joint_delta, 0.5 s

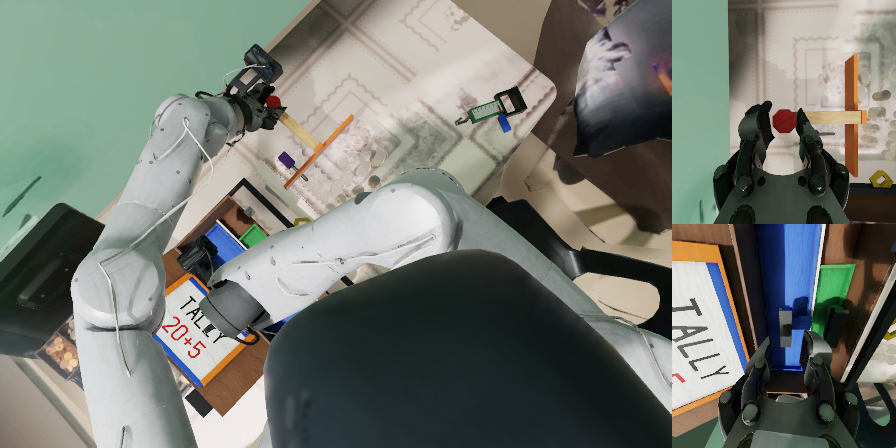R joints 8 -117 -40 -74 72 48 12, 278 187 101, 18 13 -98, 46 -89 -3, 39. L joints 7 -81 22 -37 6 -29 -15, 606 14 137, 33 -58 -74, -87 -49 0, 30. Camera 190 20 1054, 15 -5 -99, -32 -95 0

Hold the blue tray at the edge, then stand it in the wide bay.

R445494480542462492506499 L500500500500500500500470
